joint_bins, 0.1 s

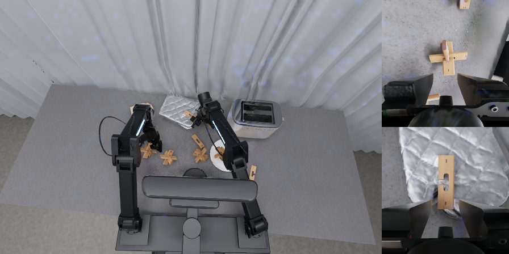R joints 20 160 147 -55 -11 146, 553 -4 76, 24 31 -92, 83 -55 3, 41. L joints -2 140 108 -84 19 -112, 357 183 96, -45 -32 -84, -77 -33 54, 43. Camera 73 25 1054, 39 0 -92, 3 -100 1

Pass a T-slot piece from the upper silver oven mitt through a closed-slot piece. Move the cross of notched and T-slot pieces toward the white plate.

128 128 128 128 128 128 126 128 127 123 132 128 128 131
